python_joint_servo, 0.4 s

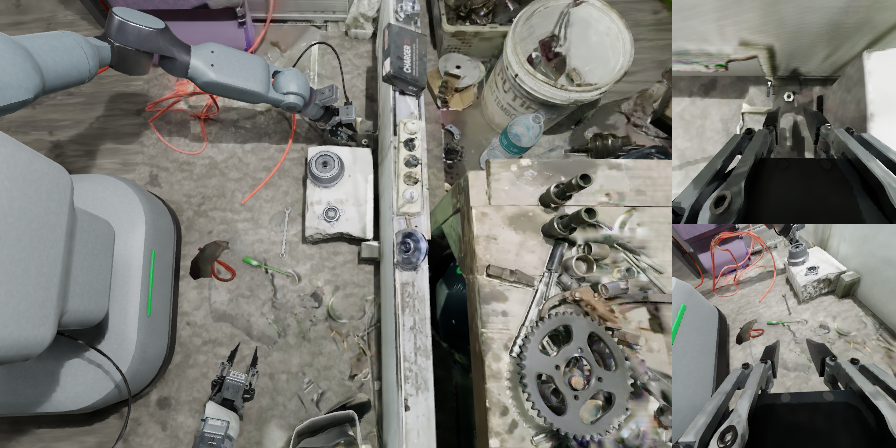R joints -85 35 19 104 20 -8 -53, 278 -165 222, 15 76 -64, 95 -29 -13, 39. L joints 40 -47 11 -54 -54 24 4, 566 439 56, 57 -4 -82, -5 -100 1, 32. Camera 491 -115 1185, 1 24 -97, 100 -5 -1
right.servo_j([-1.475, 0.611, 0.333, 1.819, 0.341, -0.132, -0.932])
right.gripper.move(0.039)
left.servo_j([0.707, -0.813, 0.196, -0.938, -0.943, 0.420, 0.075])
left.gripper.move(0.032)

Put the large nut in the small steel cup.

right.gripper.move(0.040)
left.servo_j([0.592, -0.921, 0.253, -0.703, -0.884, 0.365, 0.148])
